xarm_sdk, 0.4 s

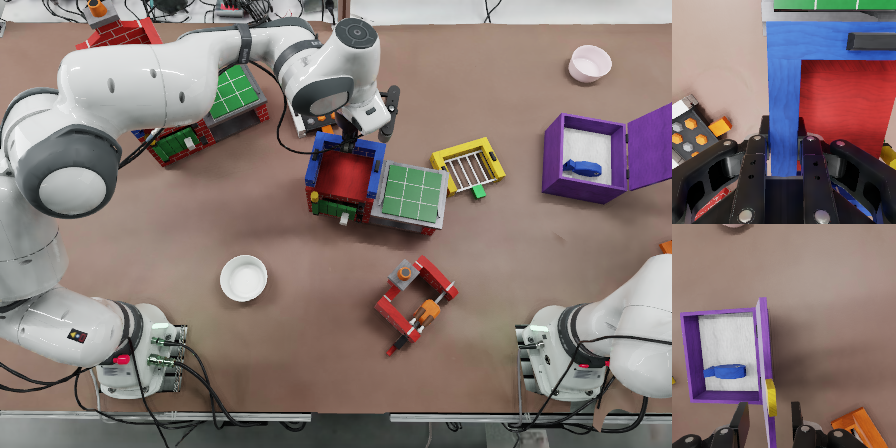R 446 -831 326, 3 16 -99, -21 -97 -16, 36. L 432 -1 202, 0 0 -100, -98 20 0, 23. Camera -68 31 1063, 32 0 -95, 1 -100 0
right.set_servo_cartesian([446.3, -831.2, 325.7, -170.7, 0.0, -12.0])
right.set_gripper_position(354)
left.set_servo_cartesian([432.2, -0.8, 202.1, 179.8, -0.2, -101.3])
left.set_gripper_position(224)

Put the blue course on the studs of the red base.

right.set_servo_cartesian([445.4, -829.8, 323.8, -170.0, -0.1, -11.9])
right.set_gripper_position(351)
left.set_servo_cartesian([431.4, 0.8, 201.5, 179.6, 0.1, -101.3])
left.set_gripper_position(0)
